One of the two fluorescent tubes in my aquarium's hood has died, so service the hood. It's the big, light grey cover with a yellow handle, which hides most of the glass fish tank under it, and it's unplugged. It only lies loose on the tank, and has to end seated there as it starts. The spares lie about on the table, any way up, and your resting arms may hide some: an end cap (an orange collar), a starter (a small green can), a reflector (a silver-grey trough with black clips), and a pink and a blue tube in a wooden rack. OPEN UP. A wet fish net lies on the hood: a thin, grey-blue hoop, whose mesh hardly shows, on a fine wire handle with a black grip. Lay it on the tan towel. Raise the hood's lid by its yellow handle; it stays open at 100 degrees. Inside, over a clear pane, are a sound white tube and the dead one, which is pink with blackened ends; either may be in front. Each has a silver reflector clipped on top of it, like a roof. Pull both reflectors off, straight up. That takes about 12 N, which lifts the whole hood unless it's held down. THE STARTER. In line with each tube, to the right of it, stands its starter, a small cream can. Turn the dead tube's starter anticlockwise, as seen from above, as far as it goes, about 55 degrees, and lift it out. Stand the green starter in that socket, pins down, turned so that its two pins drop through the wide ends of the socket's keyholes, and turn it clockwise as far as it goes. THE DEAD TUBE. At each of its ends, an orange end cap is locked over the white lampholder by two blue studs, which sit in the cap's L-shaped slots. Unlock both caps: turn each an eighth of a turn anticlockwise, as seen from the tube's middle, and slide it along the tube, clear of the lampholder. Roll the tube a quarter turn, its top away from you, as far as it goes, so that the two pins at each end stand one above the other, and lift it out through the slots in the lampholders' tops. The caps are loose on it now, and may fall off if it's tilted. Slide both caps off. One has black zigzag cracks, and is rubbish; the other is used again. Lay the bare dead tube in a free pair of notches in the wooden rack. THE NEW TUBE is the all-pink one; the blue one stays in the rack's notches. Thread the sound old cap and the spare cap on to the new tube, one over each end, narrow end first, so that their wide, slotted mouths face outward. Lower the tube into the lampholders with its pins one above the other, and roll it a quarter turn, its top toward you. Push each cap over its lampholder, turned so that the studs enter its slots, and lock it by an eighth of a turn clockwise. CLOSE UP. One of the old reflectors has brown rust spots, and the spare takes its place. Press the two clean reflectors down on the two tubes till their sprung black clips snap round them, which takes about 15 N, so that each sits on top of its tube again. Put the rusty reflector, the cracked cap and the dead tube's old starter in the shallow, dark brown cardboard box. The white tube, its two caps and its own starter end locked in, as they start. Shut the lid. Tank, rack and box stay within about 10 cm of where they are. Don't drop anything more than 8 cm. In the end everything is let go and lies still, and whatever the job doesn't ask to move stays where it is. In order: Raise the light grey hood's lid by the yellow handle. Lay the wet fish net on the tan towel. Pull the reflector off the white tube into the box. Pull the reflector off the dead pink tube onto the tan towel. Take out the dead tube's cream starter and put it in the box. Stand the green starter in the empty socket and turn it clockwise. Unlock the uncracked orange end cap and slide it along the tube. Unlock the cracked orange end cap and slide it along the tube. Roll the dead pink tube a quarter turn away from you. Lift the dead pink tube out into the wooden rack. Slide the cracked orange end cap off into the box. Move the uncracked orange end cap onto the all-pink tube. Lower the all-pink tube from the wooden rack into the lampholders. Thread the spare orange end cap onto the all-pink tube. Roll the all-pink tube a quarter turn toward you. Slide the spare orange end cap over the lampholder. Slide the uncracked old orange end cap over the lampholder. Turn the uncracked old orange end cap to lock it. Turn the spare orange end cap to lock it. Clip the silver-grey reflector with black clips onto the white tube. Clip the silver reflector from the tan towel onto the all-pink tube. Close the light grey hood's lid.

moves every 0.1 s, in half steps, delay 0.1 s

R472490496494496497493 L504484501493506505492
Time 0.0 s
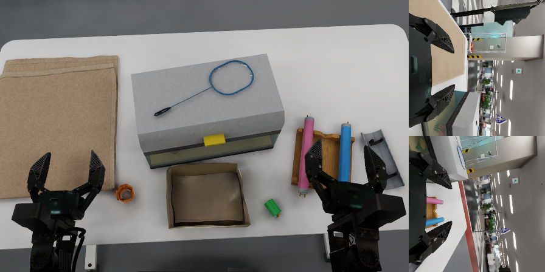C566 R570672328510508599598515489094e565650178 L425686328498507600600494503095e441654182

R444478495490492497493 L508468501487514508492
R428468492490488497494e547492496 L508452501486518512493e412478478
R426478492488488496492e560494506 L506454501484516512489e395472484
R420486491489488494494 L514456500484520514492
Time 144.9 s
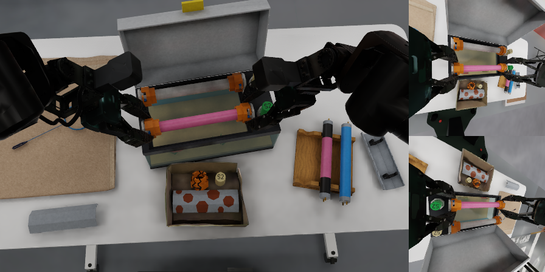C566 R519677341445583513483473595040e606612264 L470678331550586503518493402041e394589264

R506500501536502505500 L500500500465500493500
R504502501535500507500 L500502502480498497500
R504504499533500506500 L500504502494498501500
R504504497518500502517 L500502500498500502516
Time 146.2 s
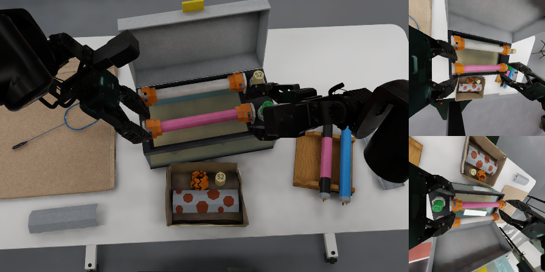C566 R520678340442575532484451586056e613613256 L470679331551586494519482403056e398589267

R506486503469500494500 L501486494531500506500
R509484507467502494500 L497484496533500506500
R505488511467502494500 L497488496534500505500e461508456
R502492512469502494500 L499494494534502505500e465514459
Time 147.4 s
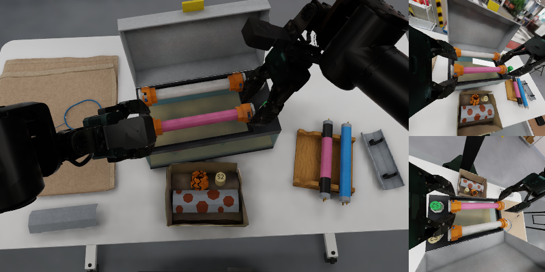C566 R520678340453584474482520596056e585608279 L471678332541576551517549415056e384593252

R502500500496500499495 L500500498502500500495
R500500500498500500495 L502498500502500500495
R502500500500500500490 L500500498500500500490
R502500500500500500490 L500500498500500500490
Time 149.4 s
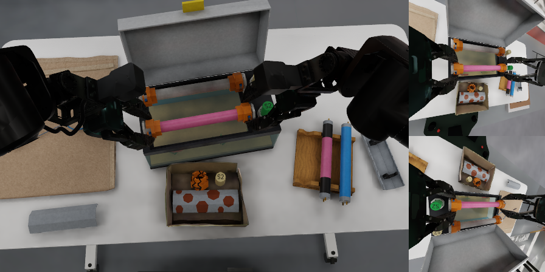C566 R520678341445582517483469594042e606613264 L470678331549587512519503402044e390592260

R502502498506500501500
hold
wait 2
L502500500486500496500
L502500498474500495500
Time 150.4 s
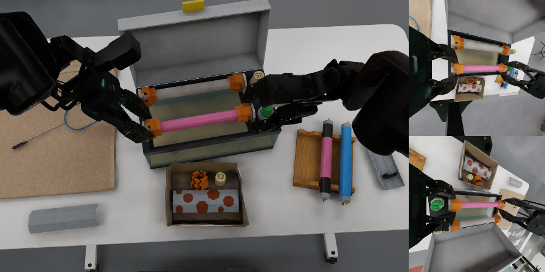C566 R520678341444581519484466593042e608614261 L471678330553584488518474405044e400593269

L502502502482500498500
hold
hold
hold
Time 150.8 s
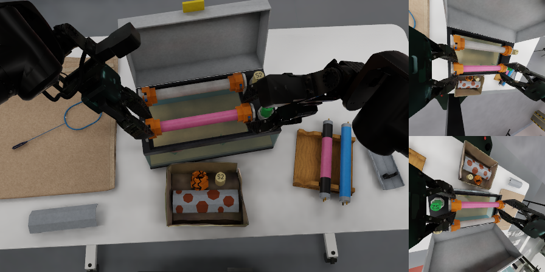C566 R520678341444581519483466593042e608614261 L471678331554582481518467407044e404593272

hold
R500500500500500500514 L502500500500500500514
R500500500500500500513 L502500500500500500513
R498498500500500500511 L500500500500500500511
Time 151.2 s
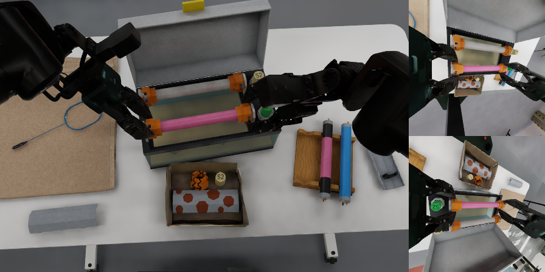C566 R520678341445581519484467593050e608614261 L471678331554582481518467407052e404593272

R496496499 L500500500500500500505
R496498499
R496498499
hold
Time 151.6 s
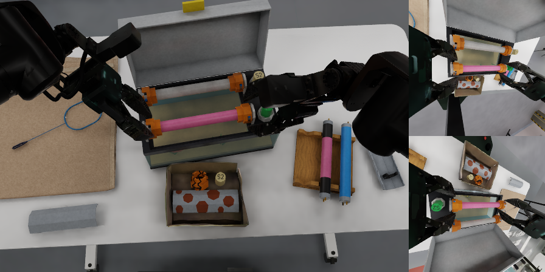C566 R520678341445581519484467593054e610612260 L471678331554582481518467407056e404592271

hold
R528464490502498498500 L481476504
R557432479503496496500 L463450507
R575444482509488491500 L450462499506500501500
R569474479514480486500 L450488481508500501500
R557496479512484487500 L457502472
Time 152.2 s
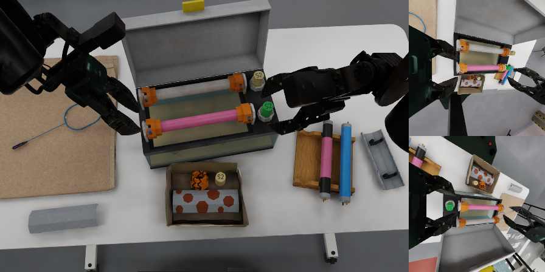C566 R533669337448583519474463589054e617607255 L463673329554583483518469407056e399590268

R557498479512482485505 L458510470506502501500
R564502476513478482505 L456516464508502501500
R551504481510484487500 L464516469506500501500
R549506482512484487500 L460518464506502501500
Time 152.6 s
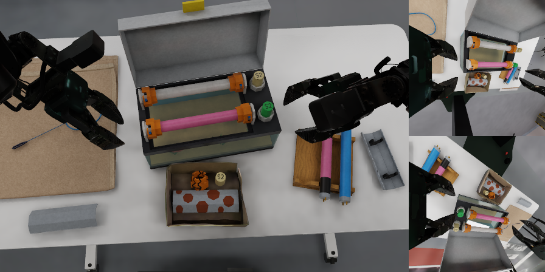C566 R544669333454587520459459581059e622602249 L455675324553584486518473405056e390590260

R559512478515478482500 L455522458508504499500
R545510484508486487500 L464518467
R543512484510484487500 L464518467504500501505
R553518481514476484500 L459520462508502501505
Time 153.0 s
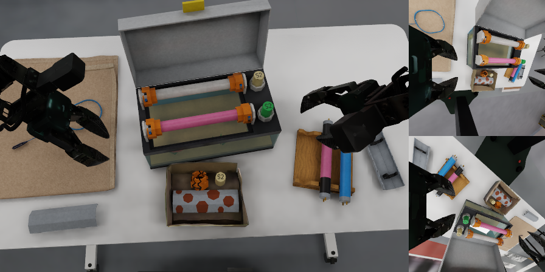C566 R553670330460589523444457571059e626599244 L448678318553584489516478404057e384591252

R544514486508486487500 L462518467
R542516485508486487500 L464518465504500501500
R555518483514478484500 L459520462508504501500
R544516486510486487500 L464518467
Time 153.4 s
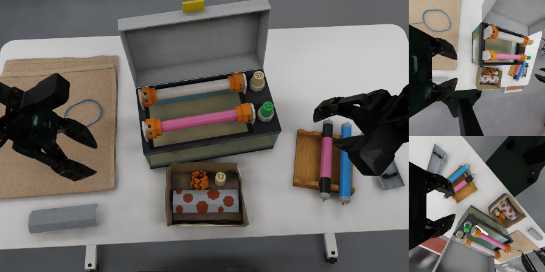C566 R563673326467591526430458557059e628596240 L439683311552585492515482403061e379591243

R544516486510486487500 L466518467504500501500e482510455
R551518481514478484500 L459520460508502499500e477508442
R543516484508486487500 L464518465
R539514483508486487505 L464516467504500501500
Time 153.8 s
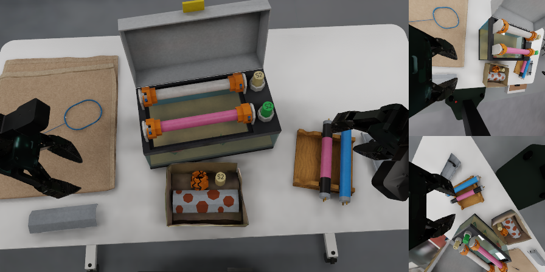C566 R572676324473592529420461547059e630593235 L432687304551586495515485402061e375592234

R551516481514478484505 L459518462508504501500
R543514484508484487500 L462518465
R541516483508484487500 L464518465504500501505
R553518483514478484500 L461520462508502499505
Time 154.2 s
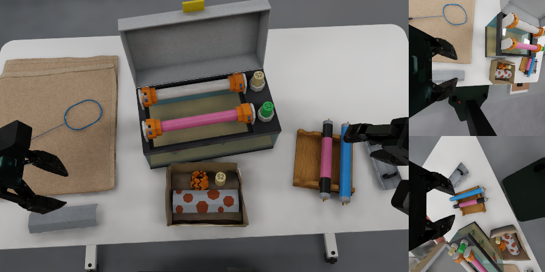C566 R580679322477591534411466532063e632590231 L426689299551586498513491401062e373591226

R543516482508486487500 L462520465
R537516481508486487500 L462520465504500503500
R549520480514478484500 L457520462510502501500
R541518479508484487500 L464518465
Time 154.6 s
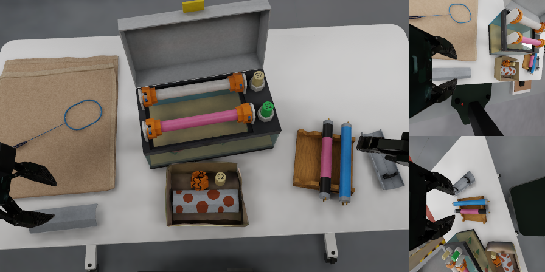C566 R590682319482590540405474516063e633587226 L418693292551586503512496401065e372591220

R537524479508484487500 L475528472502500502500
R547530480514476484500 L487538478504502501500
R541526479508486489500 L489532478
R533530480508488489500 L493514489
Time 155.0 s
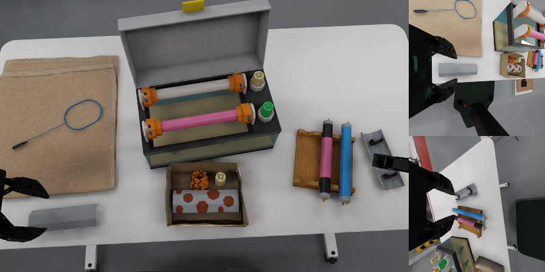C566 R598687315486589544402483503063e634584221 L414699287550587504512497401065e371590217

R534536486512484485500 L500500500
R536540475506486487500
R525534481505488491500
R522528489507490493500
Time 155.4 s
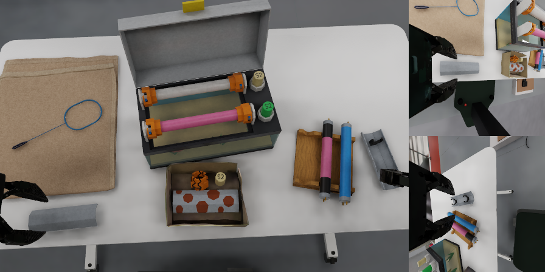C566 R604693313488586550401492491063e634583219 L413699287550586504512497401065e371591217

R518526488505492495500
R519522490503494494500
R515518492503496496500
R513514494503496496500
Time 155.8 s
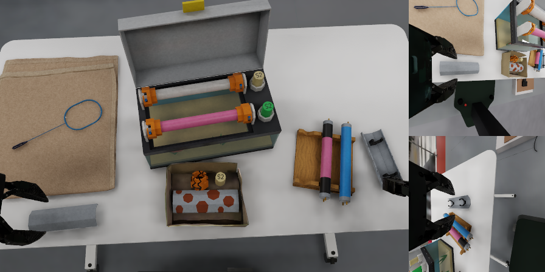C566 R607697312489585552401496485063e634584219 L414699287550586504512497401065e371591217

R511514493
R513514496503498496500
R511514495503496496500
R507510495
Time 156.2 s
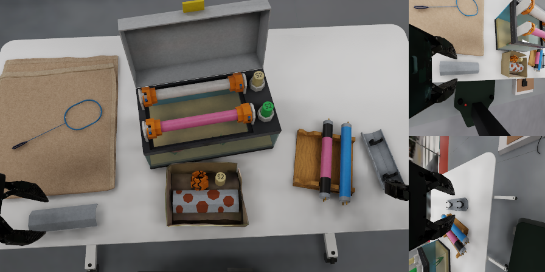C566 R609700311489584553402498483063e634584219 L414699287550586504512497401065e371591217

R504504499
hold
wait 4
R496524518 L514526502
R491548535502500498500 L529550506502498502500
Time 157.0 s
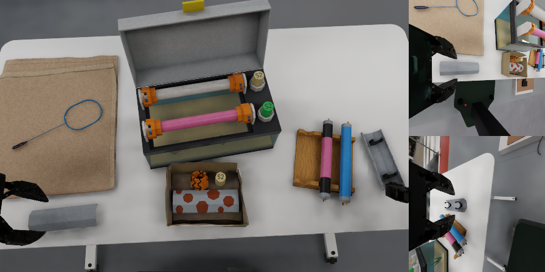C566 R609702312489584553402499482063e634586220 L414701288550587505512499401065e372591218

R492540529 L527544498
R500528516 L519532494
R504526517 L516530498
R498520512 L512522498
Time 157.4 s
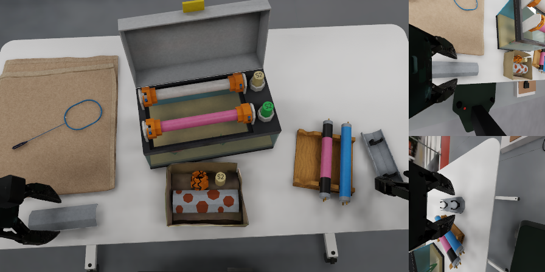C566 R608709317490584554402499482063e633592225 L419708288549587506513499401065e372593222

R501510504 L506512497
R502502502500500500460 L500506500498500500460
R500502500500500500460 L500504498498500500460
R500500500500500500460 L498502498500500500460
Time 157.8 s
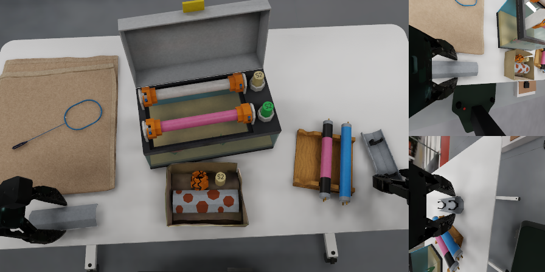C566 R608710318490584554402499482051e633593226 L420710288549587505512498401052e373594223

R502500500500500500460 L500502498500500500460
R502500500500500500460 L501502496500500500460
R502500500500500500460 L499502496498500500460
R499454496498500502490 L502458498
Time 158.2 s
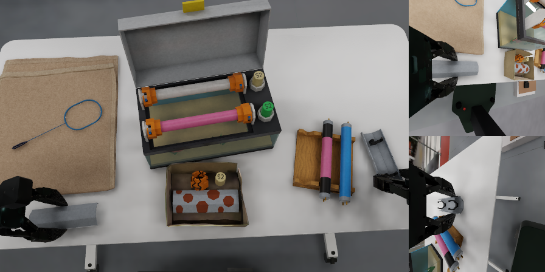C566 R608710318489584554402499482051e633592225 L420710288550587505512499401052e372593222

R495408493496502501490 L504414501
R472402500488506511490 L517386520
R446426499479508521490 L529388528
R449444503481508522490 L534404529504498499490
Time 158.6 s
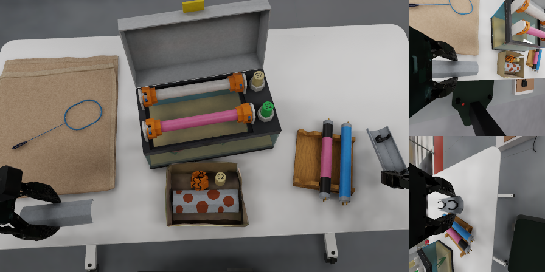C566 R602696314484588544401489487051e634587223 L422692288549587503513496401052e371590217

R461454507483508518490 L531420526
R467464502484508516490 L527430522
R465462503484508516490 L538438529
R466462501484508516490 L548446535504498501490
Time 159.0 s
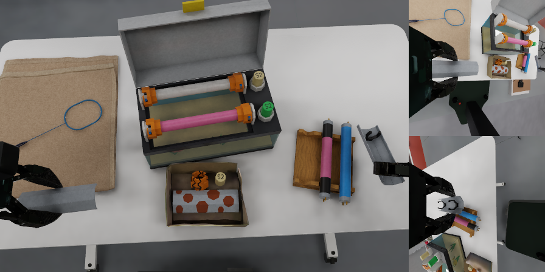C566 R595688314475591533403476496051e633587226 L428679293549587504515497401052e371588216

R465464503484508514490 L554452533
R467466502484508514490 L560464536
R464464501484506516490 L565474541
R468464500484508516490 L567480539
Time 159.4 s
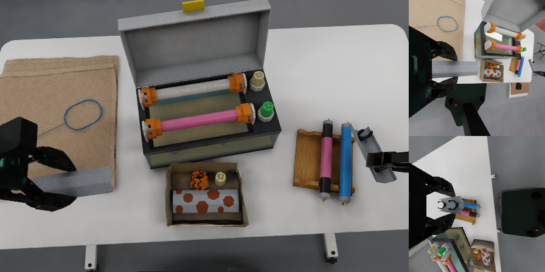C566 R587682313467592523406465505051e632589231 L439672299549587505516497401052e372588224

R466464501484508516490 L567482539
R466466499484508516490 L567484541502500500490
R466466501484508516490 L565486541e522522561
R466466497482508516490 L565486541e526526560
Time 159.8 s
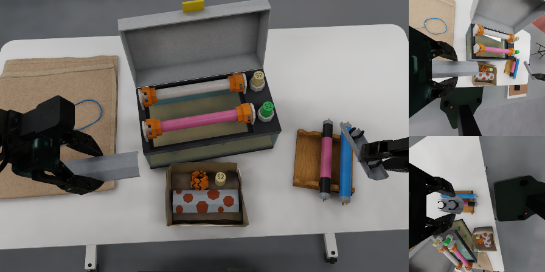C566 R580675312457589514412456515051e630592236 L452670307548587507516499401052e376589236

R464468497482508516490 L568490537500500498490
R466470497482506516490 L566488537
R466470495482506516490 L565486539
R466468495482508516490 L567484541502500498490
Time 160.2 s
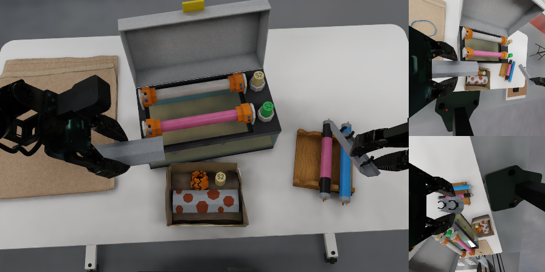C566 R572668311448585504419448527051e628594240 L464668314549587506516498401052e382593248

R466468495484508516490 L565484541
R464470495484508516490e493516509 L565484541500498500490
R464470495482508516490e493516509 L567484541
R462470495481508518490 L569484542
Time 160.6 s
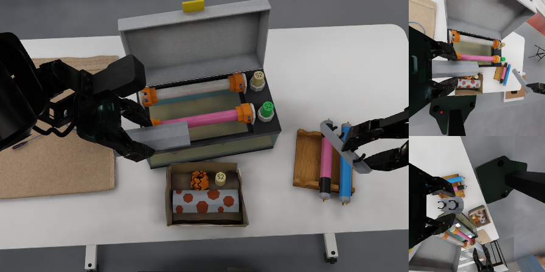C566 R564661309438578497427444538051e627595243 L477666322549587506518497402052e391594260

R466470495482508516490 L565484539
R468472496482506514490 L561486538e551514543
R470474496486506512490 L556486534502498498490e548514537
R476480499490504511490 L545490522
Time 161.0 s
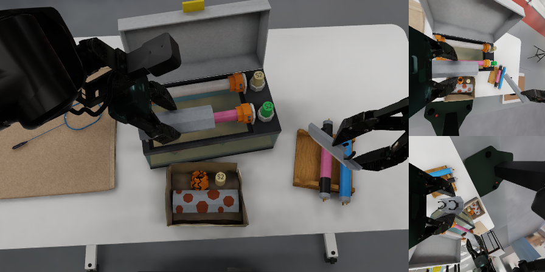C566 R558656309430570491435442549051e626597244 L489664329549587508518498402052e400596268

R488490496495502505490 L532500520
R496498499 L521508521
L518510519
L514510514
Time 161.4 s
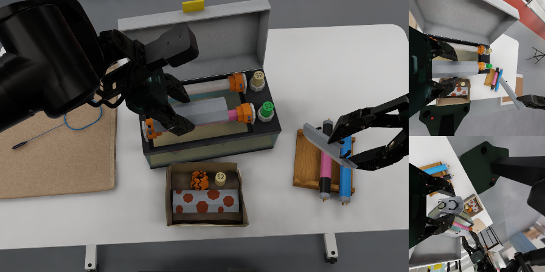C566 R556655308428569490437441551051e626597244 L493665333549587508519499402052e405597272

L513508512
L511506510
L511506508
L511506510
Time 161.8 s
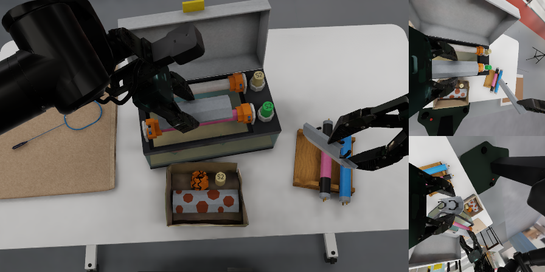C566 R556655308428569490437441551051e626597244 L495667335549587508519499402052e408598273

L511506510
L507502505
L504500501
hold
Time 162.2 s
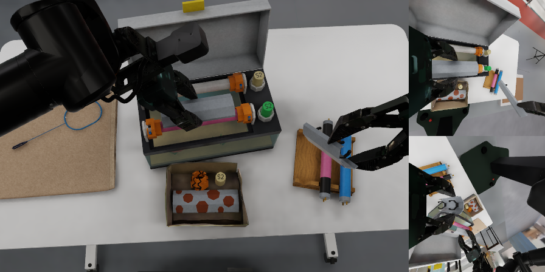C566 R556655308428569490437441551051e626597244 L496668336549587508519498402052e409598274

hold
L504514499
L508528497498500498490
L505528495
L500522498
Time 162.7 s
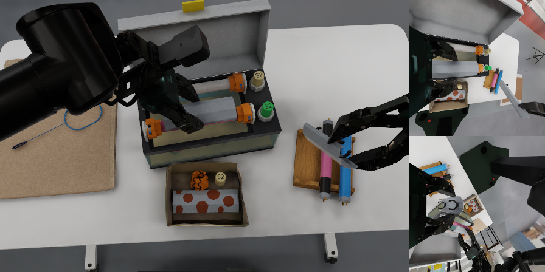C566 R556655308428569490437441551051e626597244 L497672335550586507519497402052e410600274

L500518502
L500520500
L502518498
L501516496
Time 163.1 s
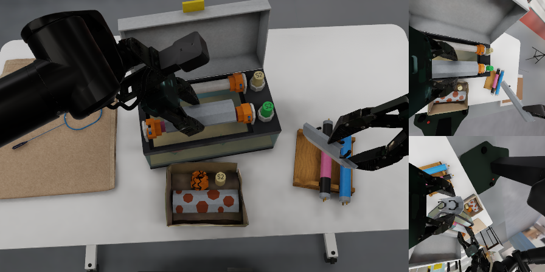C566 R556655308428569490437441551051e626597244 L497674336550586508519498402052e410601274

L499520496
L499526496
L497528496
L495526495
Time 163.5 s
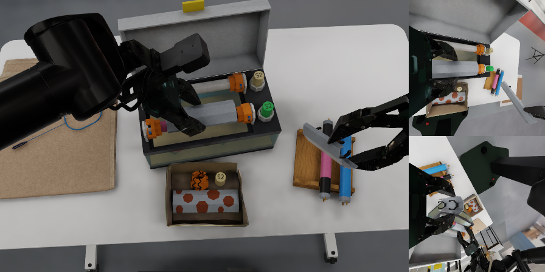C566 R556655308428569490437441551051e626597244 L498677336550586508518498402052e410602274

L496514499
L500504500
hold
hold
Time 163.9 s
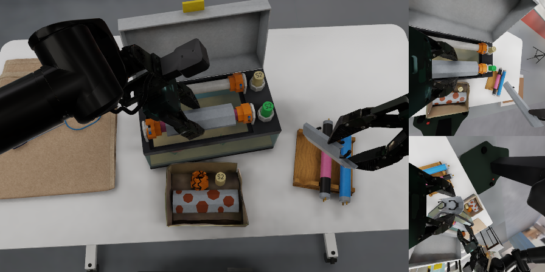C566 R556655308428569490437441551051e626597244 L497678336550586507519497402052e411603274

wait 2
L500502500500500500514
L500502500500500500514
L500502500500500502512
L500498502500500500506
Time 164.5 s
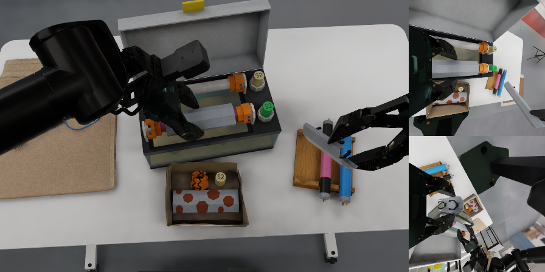C566 R556655308428569490437441551051e626597244 L497679335550587507519497402062e411603274

hold
L498496502
hold
hold
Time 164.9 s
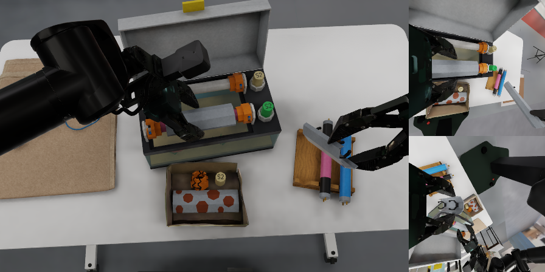C566 R556655308428569490437441551051e626597244 L497679336550586507519497402064e410603273

L486472496
L471448492501502496500
L466438495
R472496498489504509490 L476456485508502485500
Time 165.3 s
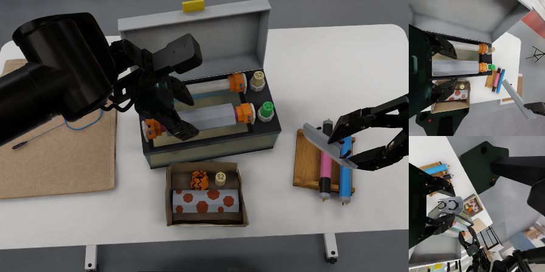C566 R556655308428569490437441551051e626598245 L493671335551586507518497402064e405601270

R444494499480508517490 L492470473514506474500
R430498493475508521490 L487488464512506469500
R432498493473508521490 L489494462510506467500
R432496493473508521490 L491494462510506467500
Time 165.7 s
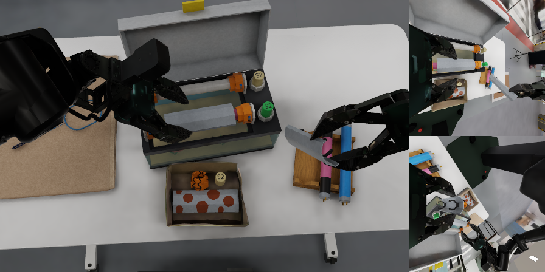C566 R544652309418556486450442564051e624600247 L492665329569571512512504401064e393603260

R430498493475508521490 L489496462510506469500
R430496493475510521490 L491496462510506469500
R430496493475510523490 L491496464510504469500
R430496493475508523490 L491498464508504471500
